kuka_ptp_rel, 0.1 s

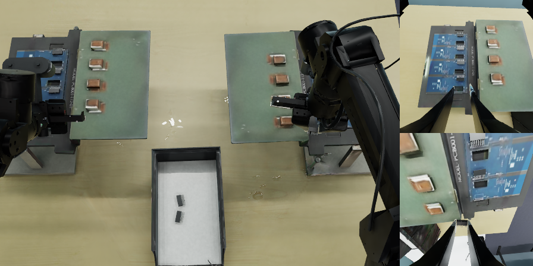R joints 12 113 114 -91 1 23, 363 -231 161, -2 -2 -100, -19 -98 2, 19. L joints -8 88 74 -40 -4 -6, 404 257 164, 59 0 -81, -1 -100 -1, 30. Camera 2 -23 958, 41 0 -91, -2 -100 -1

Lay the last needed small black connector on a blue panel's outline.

R: PTP_REL {A1 -1.52, A2 1.81, A3 2.21, A4 -0.44, A5 -0.07, A6 -3.93}
R: GRIP(6.4)
L: GRIP(30.3)
